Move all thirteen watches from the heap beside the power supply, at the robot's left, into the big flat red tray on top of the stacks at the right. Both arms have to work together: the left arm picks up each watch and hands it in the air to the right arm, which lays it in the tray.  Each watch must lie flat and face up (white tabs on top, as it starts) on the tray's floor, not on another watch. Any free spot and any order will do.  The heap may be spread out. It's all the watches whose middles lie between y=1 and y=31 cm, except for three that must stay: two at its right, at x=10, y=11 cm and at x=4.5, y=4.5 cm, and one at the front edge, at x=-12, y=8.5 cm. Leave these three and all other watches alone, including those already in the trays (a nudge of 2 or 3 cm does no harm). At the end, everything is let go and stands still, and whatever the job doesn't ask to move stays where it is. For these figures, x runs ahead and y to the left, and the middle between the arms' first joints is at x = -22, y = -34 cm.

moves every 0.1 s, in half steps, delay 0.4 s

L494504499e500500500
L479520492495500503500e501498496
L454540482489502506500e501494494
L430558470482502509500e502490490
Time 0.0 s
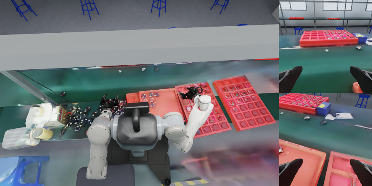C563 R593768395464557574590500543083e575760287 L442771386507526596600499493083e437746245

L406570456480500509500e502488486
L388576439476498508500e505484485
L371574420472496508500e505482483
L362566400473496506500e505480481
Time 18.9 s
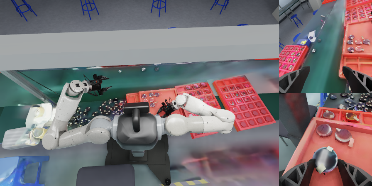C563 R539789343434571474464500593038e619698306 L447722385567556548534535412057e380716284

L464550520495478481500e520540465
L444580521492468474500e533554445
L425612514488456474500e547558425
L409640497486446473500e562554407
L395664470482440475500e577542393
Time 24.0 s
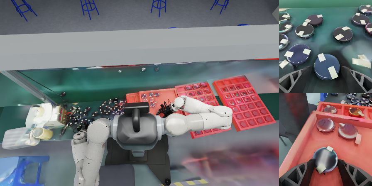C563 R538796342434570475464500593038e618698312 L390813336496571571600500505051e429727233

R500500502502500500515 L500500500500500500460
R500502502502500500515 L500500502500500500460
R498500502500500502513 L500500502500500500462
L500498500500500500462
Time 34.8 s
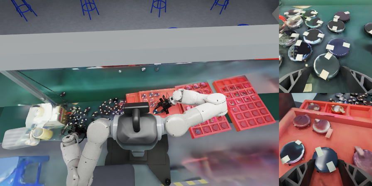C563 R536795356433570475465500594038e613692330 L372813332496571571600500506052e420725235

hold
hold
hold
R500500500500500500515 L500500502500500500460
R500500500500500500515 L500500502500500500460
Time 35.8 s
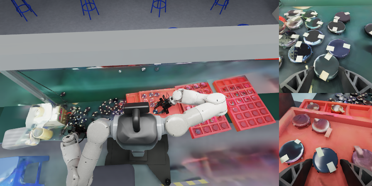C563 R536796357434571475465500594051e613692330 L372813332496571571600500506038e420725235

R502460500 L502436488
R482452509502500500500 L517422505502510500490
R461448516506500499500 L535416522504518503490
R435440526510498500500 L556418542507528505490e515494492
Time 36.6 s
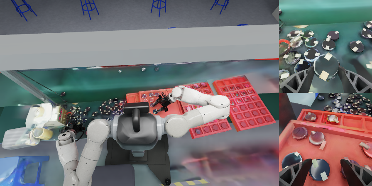C563 R530783360434572478466498594051e613689327 L379792335503569572600502493038e421717231

R415438539512498500500 L573430559509536506490e477520516
R417440539512498500500 L571430558509534506490e474528524
R417438539512498500500 L571426562511534506490
R416438541512498500500 L571428560511536508490
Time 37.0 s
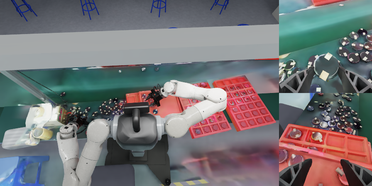C563 R514772367434573483466491594051e609684335 L391779346516565574596507473038e420717232

R416438541512500500500 L571428558509536508490
R417438539512500500500 L572428556509536506490
R415438539512500500500 L572428556511536506490
R413438536512500500500 L572430555509534508490
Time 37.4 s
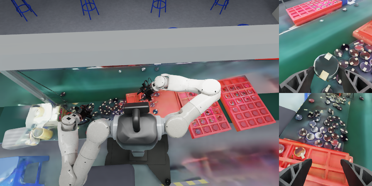C563 R497759375434574488466484593051e599677346 L406765359532561572586514450038e412720238

R412438532512498500500 L574430553509534508490
R411438526512498500500 L577430549511536506490
R409436523512500500500 L575432547509536506490
R419442513512500500500 L566440539509534508490
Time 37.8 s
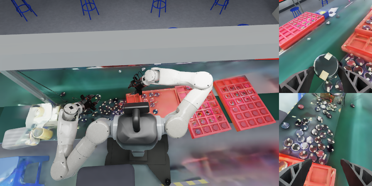C563 R477746383434575495466477591051e586670355 L423748372549558565567522429038e396719252

R430450507512500500500 L558448532509534508490
R447464499508500499500 L543464523506524503490
R460472497 L532476517502512502490
R476482498 L519486509
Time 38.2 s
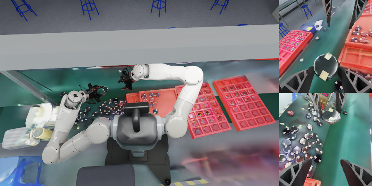C563 R461735387434575499466471589051e574665359 L437736380561557556548530418038e385715267

R486488498 L511492506
R494494499 L506496503
hold
hold
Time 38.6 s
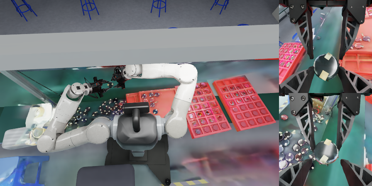C563 R451729387434575503466467588051e565662361 L446729385567557548534534412038e379708279

hold
R502498502502502500460
R502498502502500500460
R502500498500500500462
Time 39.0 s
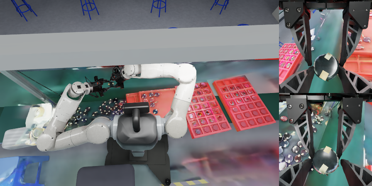C563 R449728386434575503465467588051e564661361 L447728385567557548534534412038e378707281

R502500500500500500462
R502500500500500500463
hold
L498500500500500500521
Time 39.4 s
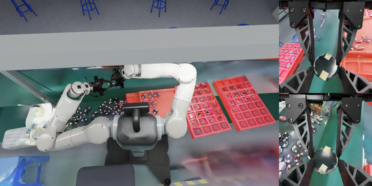C563 R449728387434575503466466588038e564661361 L447728385567557548534534413038e378707281

L498500500500500500521
L498500500500500500518
hold
hold
hold
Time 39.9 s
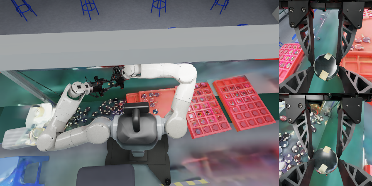C563 R449727387434575503466466588038e564661361 L447728385567557548534534412047e378707281

R505502505e504500499
R526506516e519504497
R553512535500504500490e540510492
R581522548500508500490e561518488
R607536550498508500490e576526482
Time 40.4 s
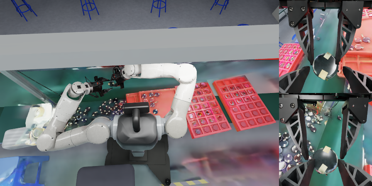C563 R450728387434575503466466588038e565661360 L447728385567557548534534412057e378707280

R632550548496506499490e588534472
R652564539494506497490e596540461
R665578521490508496490e600548450
R673588498487508496490e600554437
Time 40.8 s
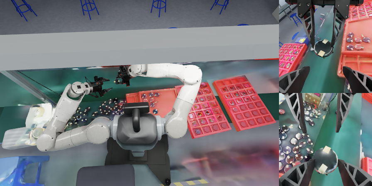C563 R462730394434575506468465588038e574664358 L447728385567557548534534412057e378707280

R675600472484506497490e596558425
R669606445482502497490e587562413
R658610417480500499490e577564405
R637608395480500501490e566564397
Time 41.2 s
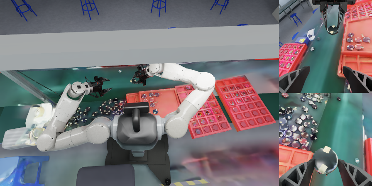C563 R499746401436577505471470591038e596674347 L447728385567557548534534412057e378707280

R616604375478500500490e552562395
R593592365477498502490e537560397
R569580365479496505490e527554401
R550568372481494507490e515548409
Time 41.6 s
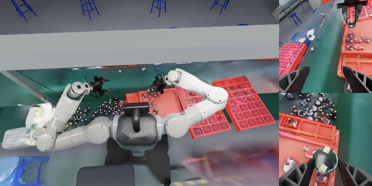C563 R528764389437578497470480593038e610685331 L447728385567557548534534412057e378707280

R533554384483494507490e507538422
R520540404487496506490e501532431
R506526430491498507490e498524449
R503514460e499512471
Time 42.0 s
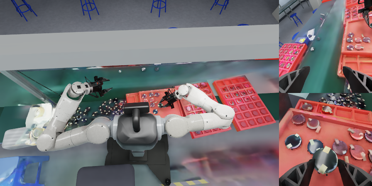C563 R547783362436575484468493594038e618696311 L447728385567557548534534412057e378707280

R501506482e500504488
hold
hold
hold
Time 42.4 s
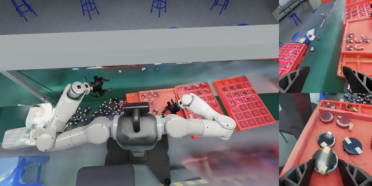C563 R551790344434571476465500594038e619702299 L447728385567557548534534412057e378707280

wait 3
L489506504500496498500e503506492
L461526516497482491500e508518475
L419556523495464483500e518532452
L381592519491450478500e532542430
L350626501486436477500e545546414
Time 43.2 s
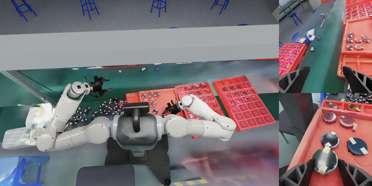C563 R551791343434571475465500594038e619703297 L446728385567556549535534413057e379708278

L331658470480428476500e558542404
L327684429477424480500e574536399
L336698386474422484500e583526400
L363696350472426487500e588514407
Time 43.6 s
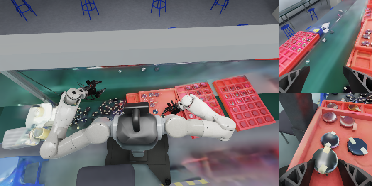C563 R551791343434571475465500594038e619703297 L427741389557551565562525426057e384714268

L392678330471434491500e586504421
L426648334473444493500e577496438
L456610361478458496500e560494455
L480564414486476498500e536496476
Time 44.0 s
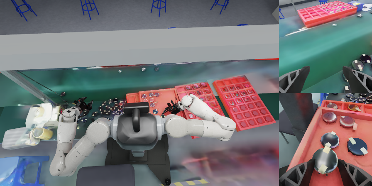C563 R551791343434571475465500594038e619703297 L392778372523557579595506468057e399721249

L494524464494492499500e514498490
L499504494
hold
hold
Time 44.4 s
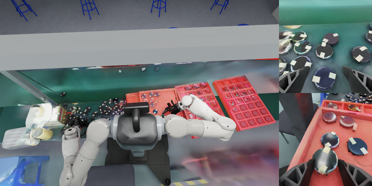C563 R551791343434571475465500594038e619703297 L378805342497570572600500504057e413721237

hold
R500504500 L502506500500500500494
R500508500 L502510502500500500494
R500510500 L499510504
R502510500 L499508506
R502510500 L499508506
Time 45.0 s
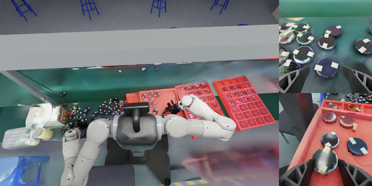C563 R551791343434571475465500594038e619702298 L377807340496571571600500505055e415721236

R502510498 L499508506
R500510498 L499506506e506514503
R500510498 L499506506e506514503
R502510498 L499508504
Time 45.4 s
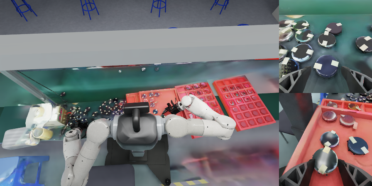C563 R551792343434571475465500594038e619702299 L377809340496571571600500506052e415722236

R502510500 L501508504
R502510500 L501508506
R502510498 L499508506
R502508498 L499506506
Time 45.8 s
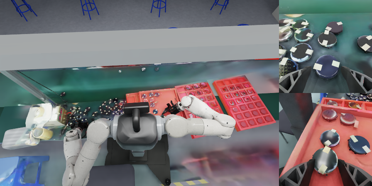C563 R550794343433570475465500594038e619701301 L377811340496571571600500506052e415724237

R502506500 L499502504
hold
hold
hold
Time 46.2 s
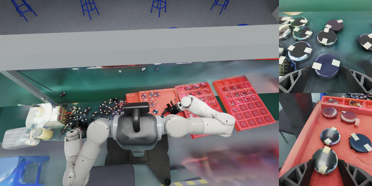C563 R551795343434571475465500594038e619700302 L377813341496571571600500506052e415725238

hold
R500502500500500500514 L499500504500500500460
R500502500500500500514 L500500502500500500460
R500500498500500500512 L500500500500500500462
L500498500500500500462
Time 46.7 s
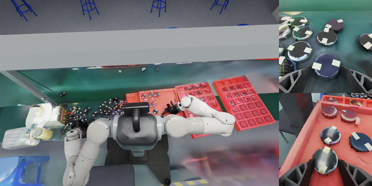C563 R551796343434571475465500594038e619700303 L377813341496571571600500506052e415725238

R500490500 L500488500500500500462
R500482502 L500478500
R501470504 L501452494
R503460505 L504434488
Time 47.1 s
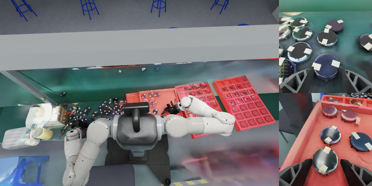C563 R551796343434571475465500594051e619700303 L377813341496571571600500506038e415725238

R481452517506500501500 L521420506502510502490
R459446530508500501500 L541412521506518503490
R435440540510498500500 L564414539509528506490e516490488
R421436550512498500500 L580424546509532506490e515504494
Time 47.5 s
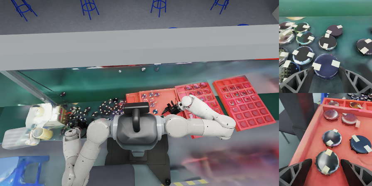C563 R551792342434571474465501594051e619702299 L377806340496571570600500506038e416722236

R416434555512498500500 L584424555511534506490
R418436557512498500500 L585424553509536506490
R419436558512498500500 L585426551509536508490
R420436556512498500500 L585426551509536508490e486520514
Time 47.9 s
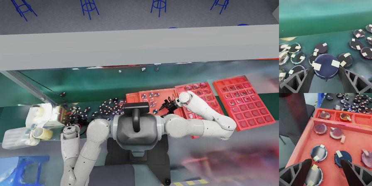C563 R542781349434572478466497594051e619701300 L386790345505568573600503491038e417716233

R420438556514498498500 L585426549509536506490e482530521
R419438558512498498500 L582420554513536506490
R418436555512498500500 L583424550511536508490
R419436560514498500500 L585424551509536508490
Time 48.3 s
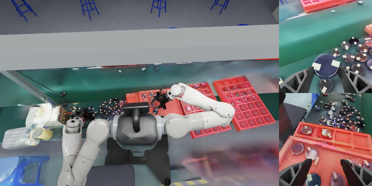C563 R525768360433573484466490594051e617692317 L403775355520564574594509467038e414716235

R418436555512498500500 L585424549511536506490
R418436555512500500500 L585424549511536506490
R414436553514500500500 L584426546509536508490
R413434550514500500500 L584426544511536508490
